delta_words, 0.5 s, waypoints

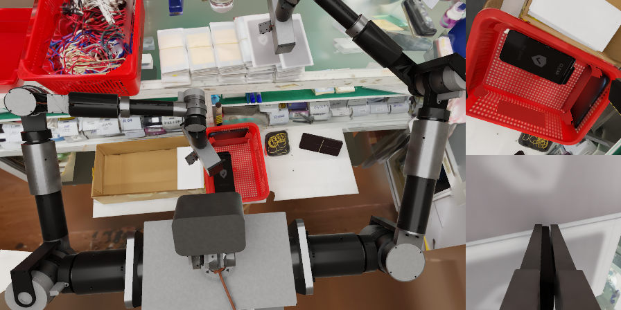R 122 773 680, 2 90 43, -15 -42 89, 0. L -95 959 350, -1 100 7, -53 -7 85, 82. Camera 1250, -1 93 36, 100 1 0

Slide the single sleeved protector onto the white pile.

R left 14 down 1 tipleft 1 L right 2 down 2 tipaway 0
